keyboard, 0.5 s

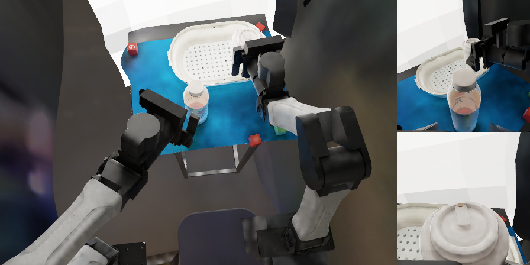R 133 760 486, -22 26 94, 98 2 22, 72. L -49 661 256, 46 37 80, 86 1 -50, 74. Camera 819, -1 95 30, 100 1 0

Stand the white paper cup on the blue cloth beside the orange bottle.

R> d2 f2 s5 k2 x15
